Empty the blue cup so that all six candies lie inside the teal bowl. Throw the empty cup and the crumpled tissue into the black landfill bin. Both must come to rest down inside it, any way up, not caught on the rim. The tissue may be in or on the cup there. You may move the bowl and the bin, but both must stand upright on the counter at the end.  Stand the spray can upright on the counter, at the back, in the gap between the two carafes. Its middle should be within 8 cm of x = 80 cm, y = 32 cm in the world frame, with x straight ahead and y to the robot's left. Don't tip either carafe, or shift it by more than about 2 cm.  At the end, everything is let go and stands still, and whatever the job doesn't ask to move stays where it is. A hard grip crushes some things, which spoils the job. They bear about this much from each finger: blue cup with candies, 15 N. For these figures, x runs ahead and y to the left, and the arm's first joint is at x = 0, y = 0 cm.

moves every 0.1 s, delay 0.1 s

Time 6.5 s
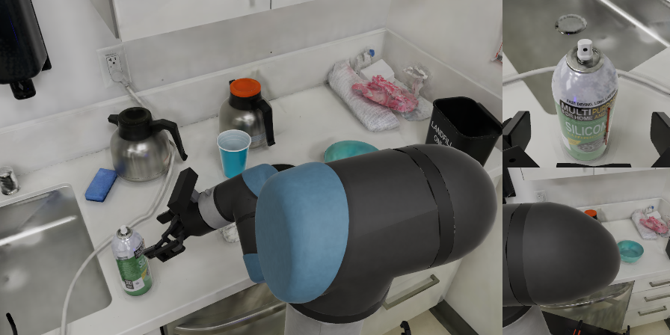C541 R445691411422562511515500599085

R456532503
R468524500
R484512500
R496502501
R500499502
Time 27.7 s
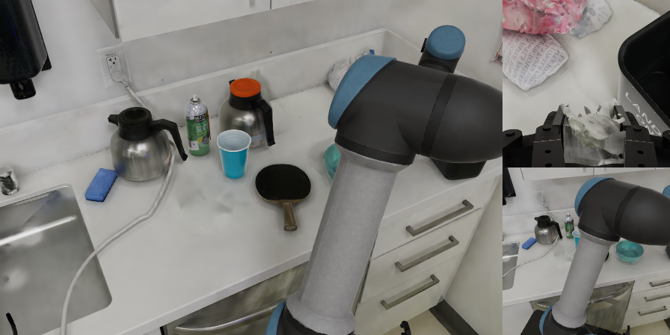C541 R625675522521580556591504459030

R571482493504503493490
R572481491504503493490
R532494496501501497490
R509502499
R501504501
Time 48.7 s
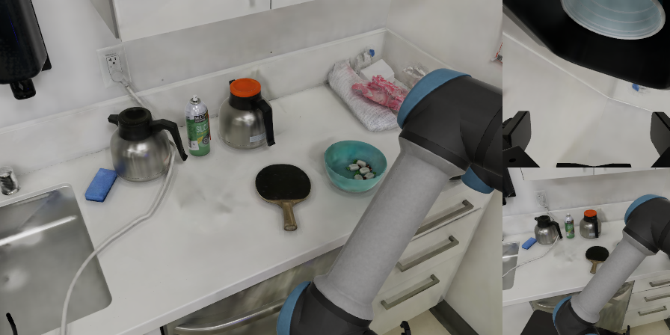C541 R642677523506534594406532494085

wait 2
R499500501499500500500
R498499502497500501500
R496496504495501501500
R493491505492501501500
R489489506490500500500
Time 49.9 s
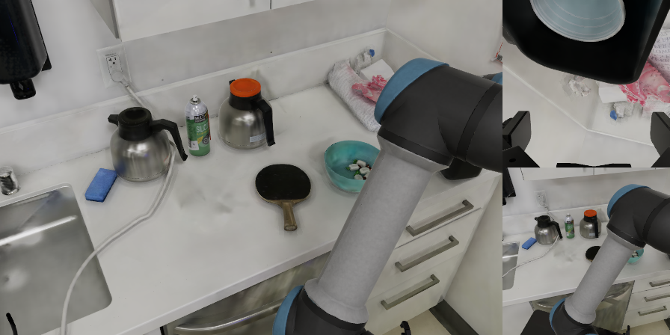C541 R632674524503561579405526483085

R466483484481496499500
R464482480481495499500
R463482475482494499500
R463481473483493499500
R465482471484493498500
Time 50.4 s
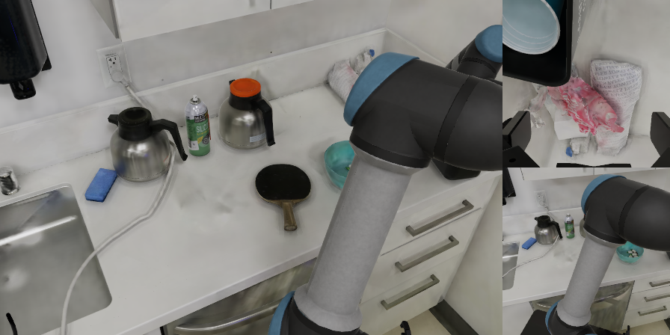C541 R617669515498582557407519469085

R470483473486494498500
R474485475489495498500
R480487481492496499500
R487490487495497499500
R494493494
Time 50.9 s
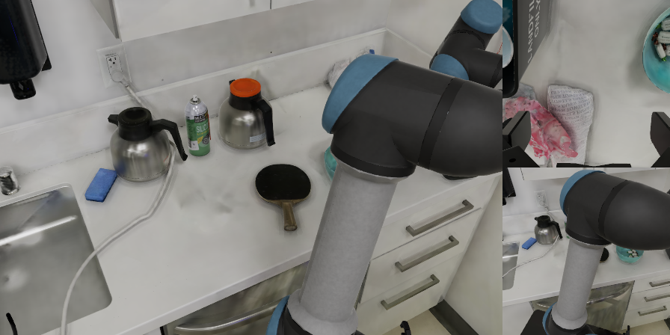C541 R606665504495591542410514459085

R498494498
R499495500
R499495500
R499495500
R499495500
R499496500
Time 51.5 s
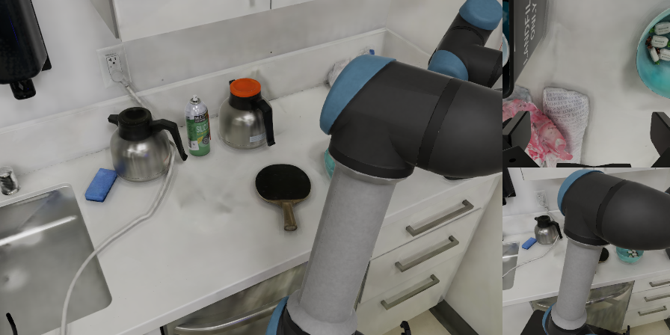C541 R606664504495591541410514458085

R499498500
hold
hold
hold
hold
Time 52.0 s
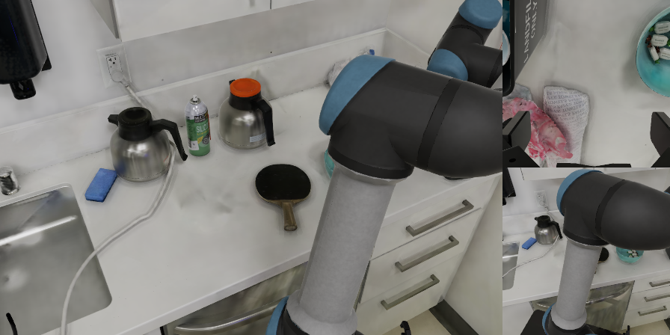C541 R606664504496591541410515458085

hold
hold
hold
hold
hold
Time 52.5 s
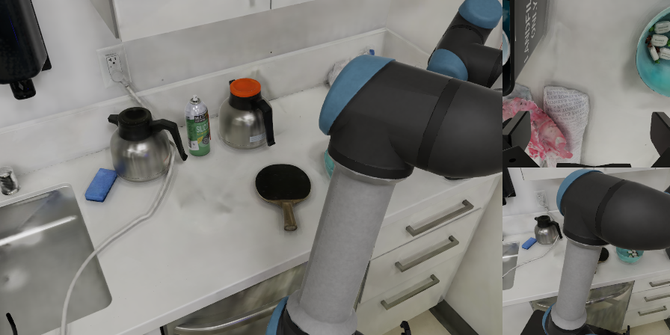C541 R606664504496591541410515458085

hold
hold
hold
hold
hold
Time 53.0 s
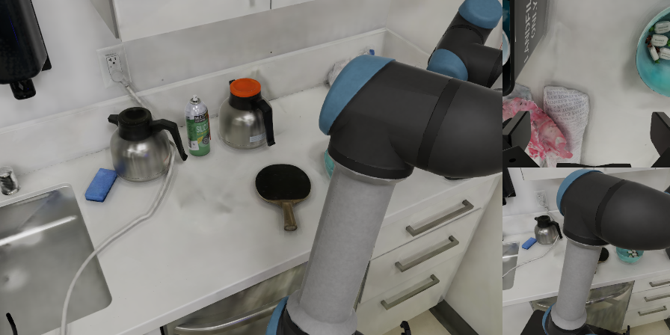C541 R606664504496591541410515458085

done
